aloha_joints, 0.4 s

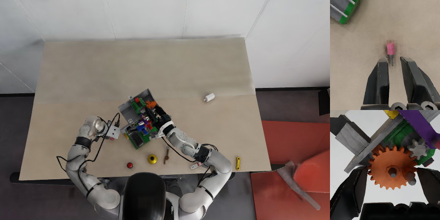R joints -70 -54 59 -17 -59 12 20, 379 20 255, 78 62 -4, -43 58 69, 57. L joints -74 64 -75 33 -10 -11 -76, 308 231 48, -4 -18 -98, -96 26 0, 15. Camera 26 -43 1092, 38 1 -92, 4 -100 1
[-1.287, 1.122, -1.303, 0.569, -0.173, -0.195, -1.329, 0.19, -1.230, -0.939, 1.025, -0.303, -1.035, 0.202, 0.357, 0.71]

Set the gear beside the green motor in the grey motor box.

[-1.287, 1.122, -1.303, 0.569, -0.173, -0.195, -1.329, 0.20, -1.220, -0.951, 1.025, -0.323, -1.040, 0.216, 0.363, 0.21]
